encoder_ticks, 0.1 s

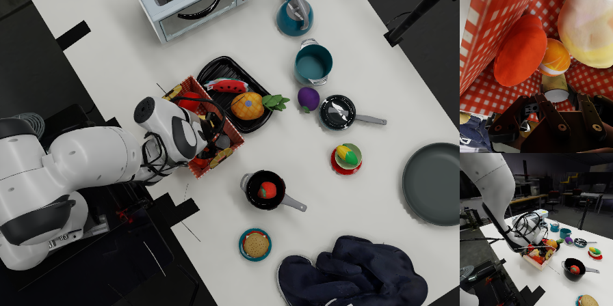R joints -9 15 -1 -139 -95 162 126, 514 -86 59, 37 -37 -85, 72 70 0, 43. Camera 440 -251 1375, 6 9 -99, 84 -55 0
1950,2221,2035,461,972,3894,3485,43

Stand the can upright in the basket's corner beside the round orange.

1951,2225,2036,465,979,3893,3481,3
